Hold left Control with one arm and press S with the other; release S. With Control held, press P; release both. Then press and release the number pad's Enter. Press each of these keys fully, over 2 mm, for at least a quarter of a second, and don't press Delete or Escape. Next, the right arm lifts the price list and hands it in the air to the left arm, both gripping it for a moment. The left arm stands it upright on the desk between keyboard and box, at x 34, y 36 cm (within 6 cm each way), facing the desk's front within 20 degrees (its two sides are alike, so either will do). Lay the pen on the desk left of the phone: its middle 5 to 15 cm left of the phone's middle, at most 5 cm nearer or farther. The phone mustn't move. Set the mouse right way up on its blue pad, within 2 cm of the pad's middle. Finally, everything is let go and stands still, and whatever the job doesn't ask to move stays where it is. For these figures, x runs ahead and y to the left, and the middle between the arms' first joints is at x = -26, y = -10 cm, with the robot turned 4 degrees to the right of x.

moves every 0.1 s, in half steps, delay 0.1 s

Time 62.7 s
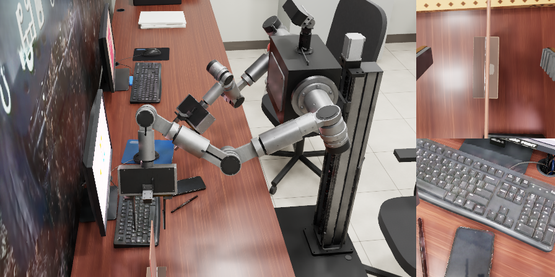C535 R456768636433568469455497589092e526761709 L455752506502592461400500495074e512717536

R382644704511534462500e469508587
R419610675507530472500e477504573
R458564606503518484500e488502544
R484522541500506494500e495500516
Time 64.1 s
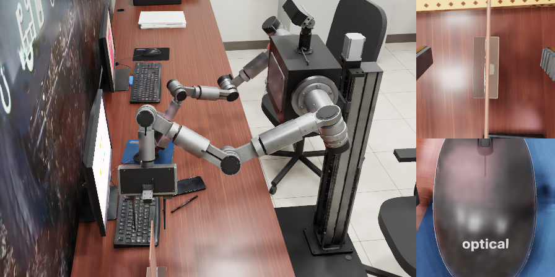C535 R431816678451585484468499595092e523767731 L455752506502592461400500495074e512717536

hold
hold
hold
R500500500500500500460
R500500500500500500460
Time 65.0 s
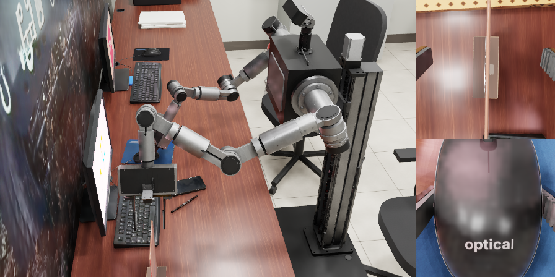C535 R431816677451585484468500595062e523767731 L455752506502592461400500495074e512717536

R500500500500500500460
R500492500
R500482500
R503472524
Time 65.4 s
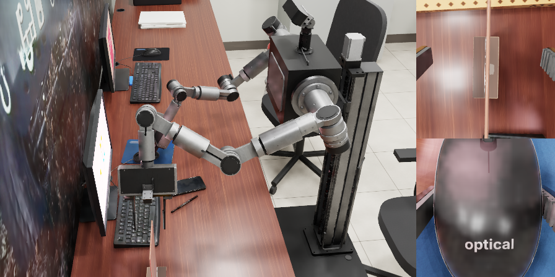C535 R431814677451585484468499595062e523767732 L455752506502592461400500495074e512717536

R504462548
R503480534
R500496508
hold
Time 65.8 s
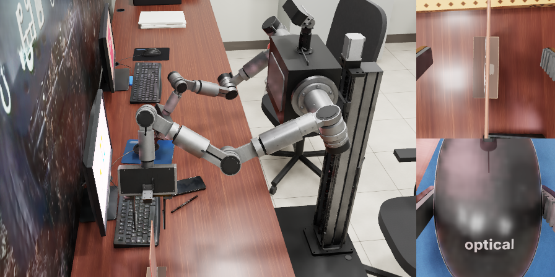C535 R431809684450585484468499595062e523767735 L455752506502592461400500495074e512717536

hold
hold
hold
hold
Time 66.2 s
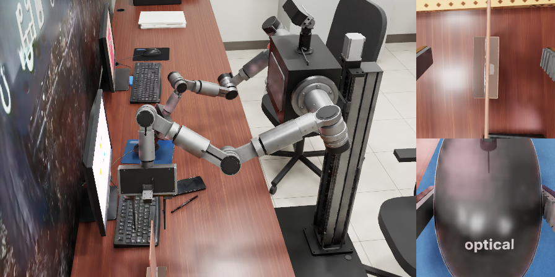C535 R431809684450585484468499595062e523768736 L455752506502592461400500495074e512717536

R501514514e508506510
R503538538e521518529
R504540544e523518533
R503520522e511508518
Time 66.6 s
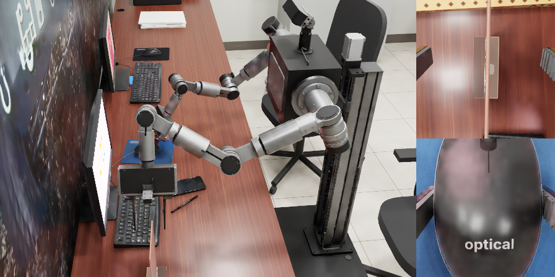C535 R432815689451585484468499595062e525769738 L455752506502592461400500495074e512717536

R502504504
hold
hold
hold
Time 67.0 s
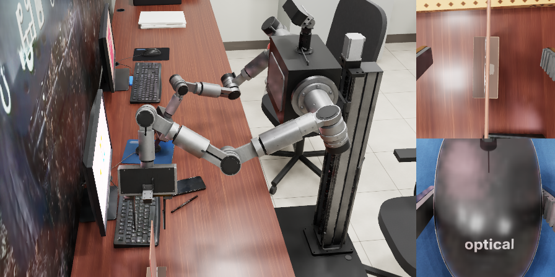C535 R432815690451585484468499595062e526770740 L455752506502592461400500495074e512717536

hold
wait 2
R498500500500500500520
R500500500500500500520
R500500500500500500516
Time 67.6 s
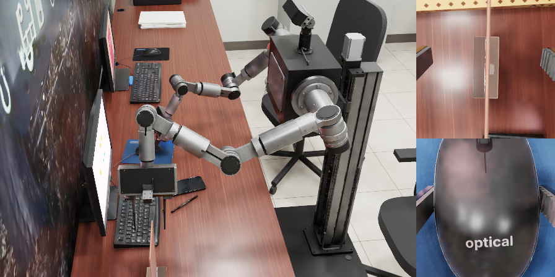C535 R432815690450585484468500595078e526770740 L455752506502592461400500495074e512717536

hold
hold
hold
hold
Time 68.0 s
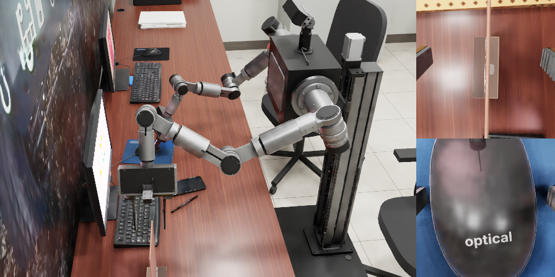C535 R432815690450585484468500595081e526770740 L455752506502592461400500495074e512717536

R500488500
R500476500
R512454502
R526438505
R530434505500500500508
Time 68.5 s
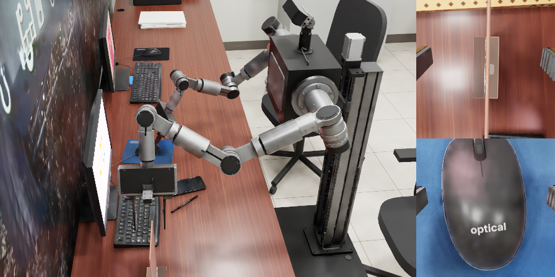C535 R434808690450585484468499595081e525769740 L455752506502592461400500495074e512717536

R530434505500500500508
R528432505500500500507
R528434505
R516462503
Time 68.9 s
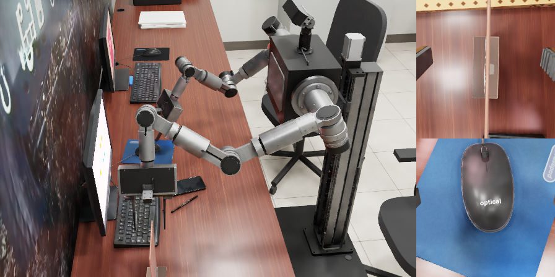C535 R441791692451585484468499595092e522767740 L455752506502592461400500495074e512717536

R504492500
hold
hold
hold
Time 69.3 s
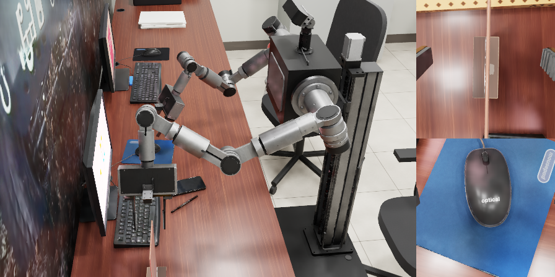C535 R441790692450585484468499595092e521766740 L455752506502592461400500495074e512717536

hold
hold
hold
hold
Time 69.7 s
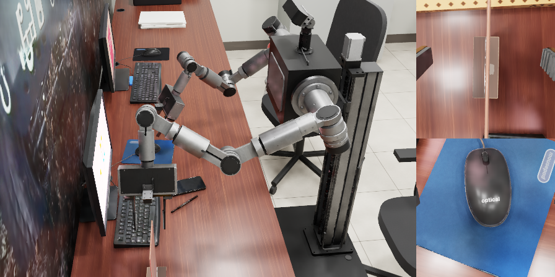C535 R441790692450585484468499595092e521766740 L455752506502592461400500495074e512717536

hold
hold
hold
hold
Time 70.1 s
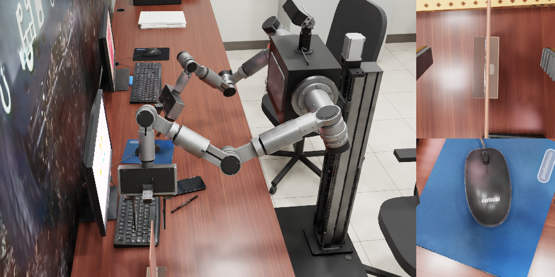C535 R441790692450585484468499595092e521766740 L455752506502592461400500495074e512717536

hold
hold
hold
hold
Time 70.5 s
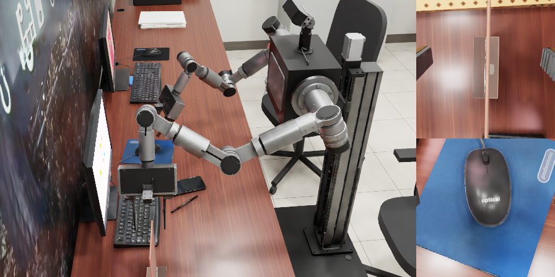C535 R441790692450585484468499595092e521766740 L455752506502592461400500495074e512717536

done
